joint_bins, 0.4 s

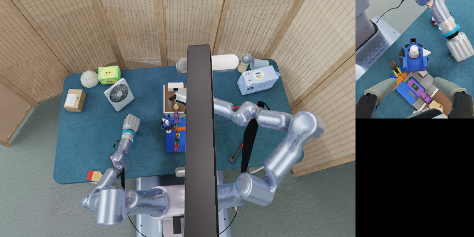R joints 74 -38 27 -115 132 -11 196, 359 4 347, -36 46 -81, 76 64 3, 49, tips 3 65 133, 5 135 140, -7 87 84, -25 86 81, -44 91 80. L joints -5 -117 -61 -84 33 18 141, 425 259 8, 10 26 -96, 93 -37 0, 13, tips -1 74 134, 1 113 141, 11 83 87, 29 84 82, 48 90 80. Camera -38 22 1253, 37 -2 -93, -8 -100 -1

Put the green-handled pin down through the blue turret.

93 117 147 132 98 129 126 143 128 128 128 128 128 128 128 128 128 128 128 128 128 128 128 124 144 137 107 112 147 128 0 128 128 128 128 128 128 128 128 128 128 128 128 128 128 128
